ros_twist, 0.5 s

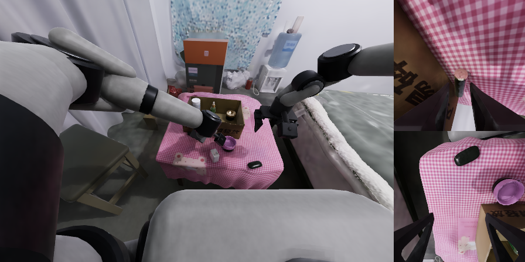R 385 -211 132, 1 -1 -100, 18 98 -1, 79. L 451 57 33, 40 20 -89, -84 47 -28, 32. Base. Camera 65 59 461, 70 1 -72, 0 -100 -1

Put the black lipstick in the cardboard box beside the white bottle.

right_twist: {linear: {x: 0.000, y: 0.000, z: 0.000}, angular: {x: 0.00, y: 0.00, z: 0.00}}
right_gripper: {position: 0.081}
left_twist: {linear: {x: 0.001, y: -0.005, z: -0.031}, angular: {x: -0.02, y: 0.01, z: 0.01}}
left_gripper: {position: 0.000}
cmd_vel: {linear: {x: 0.000, y: 0.000}, angular: {z: 0.000}}
